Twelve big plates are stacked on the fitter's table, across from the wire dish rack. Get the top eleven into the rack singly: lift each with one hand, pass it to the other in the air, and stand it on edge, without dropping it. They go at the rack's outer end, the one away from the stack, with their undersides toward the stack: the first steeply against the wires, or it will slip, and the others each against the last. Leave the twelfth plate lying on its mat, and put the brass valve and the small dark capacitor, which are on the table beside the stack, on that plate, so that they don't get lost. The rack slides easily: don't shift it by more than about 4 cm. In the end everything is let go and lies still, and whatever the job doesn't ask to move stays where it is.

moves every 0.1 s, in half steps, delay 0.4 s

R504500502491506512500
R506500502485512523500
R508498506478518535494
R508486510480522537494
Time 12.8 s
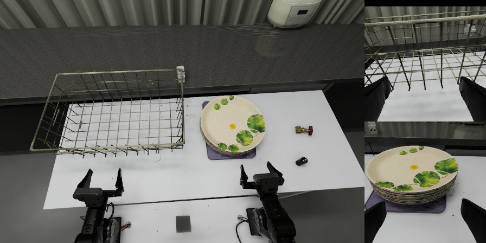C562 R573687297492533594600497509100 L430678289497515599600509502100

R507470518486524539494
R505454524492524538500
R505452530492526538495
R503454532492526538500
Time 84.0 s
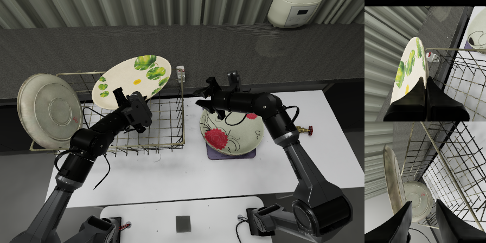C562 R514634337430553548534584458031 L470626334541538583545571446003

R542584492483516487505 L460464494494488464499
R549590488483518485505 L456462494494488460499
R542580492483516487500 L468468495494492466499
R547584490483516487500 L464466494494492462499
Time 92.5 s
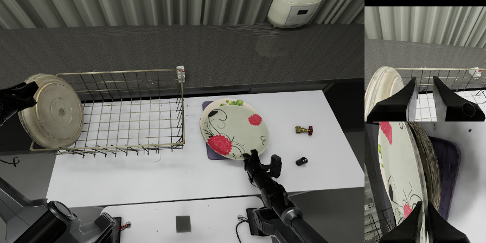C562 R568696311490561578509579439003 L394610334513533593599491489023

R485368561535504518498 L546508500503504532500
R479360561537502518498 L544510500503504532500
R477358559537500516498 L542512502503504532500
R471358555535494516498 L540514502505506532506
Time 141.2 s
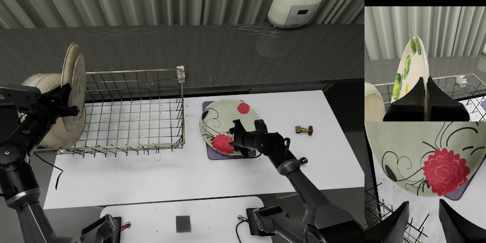C562 R551683323476587544524549416039 L417609332515516598599494486003

R545576476477508481500 L491530512494508460498
R541570476477506483506 L500526510496508464498
R539568476479504483506 L506524508498510466498
R539568474477504483500 L506524508498510466498
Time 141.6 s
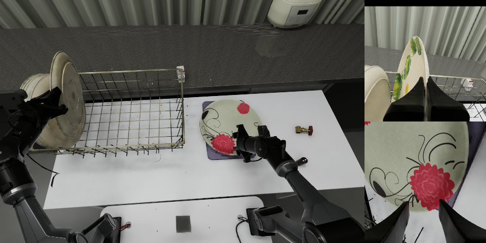C562 R557691321484590541519544412039 L405616333507520598598480497003

R535566474479504485500 L508522508497510468498
R533560476479502485500 L510520508499510470498
R531558475479502485500 L512516507499510472498
R531556473479502485500 L512516509499510474498
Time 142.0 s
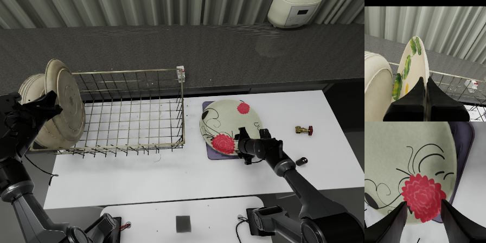C562 R560695320488591539517541410044 L401620333504523597596473503003

R531556473479502485500 L510516508501510474498
R529556473479500485500 L510518508501510476498
R529552473479500485500 L510516506501510476498
R527548473479498487500 L514510509501510478498
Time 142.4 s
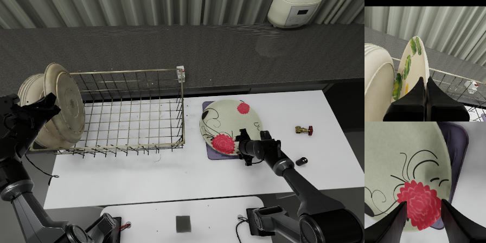C562 R562698320490592538515539409044 L399623333503525597594468505003

R525546473481498487500 L516510509501512480498
R523544473481496487500 L516508509501512480498
R521544473481496487500 L516508509501512480498
R521544475481496487500 L518508507503512482498
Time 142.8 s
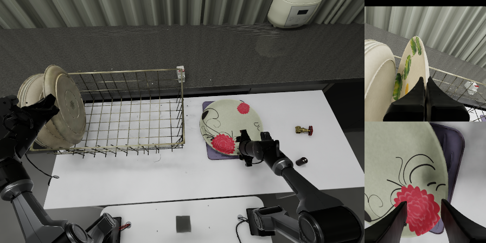C562 R563699319492592537513538409044 L398624333502525597593465507003

R521542475481496487500 L520502507503512484498
R517534477482498489500 L526494503505512488498
R513522483488500493500 L526490501504510490498
R507512488492500498500 L518490501504508494498
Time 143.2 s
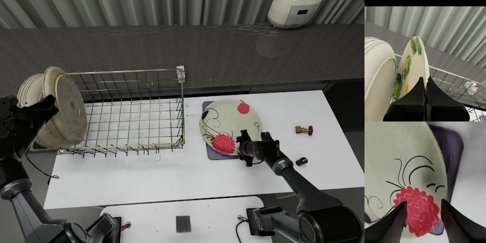C562 R564701319493593536514537408044 L396626334503527596592463508003

R502506492 L512494501
R500502496 L508496500
hold
hold
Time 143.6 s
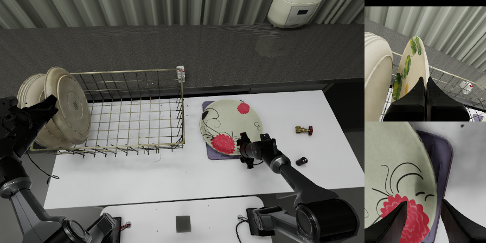C562 R566704317496595530516531406044 L398626334508525596591458504003

hold
hold
R500516494 L476514503496508504498
R502534490496502500500 L450528506492516510498
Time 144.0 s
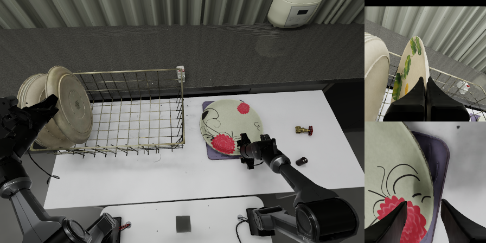C562 R566705316496596529516530406044 L399625334509525597590457503003

R502534492 L448528506492516510498
R500532502 L446528503490518506498
R500534510 L452526504490522504498
R500530510506502500500 L472530501492520502498
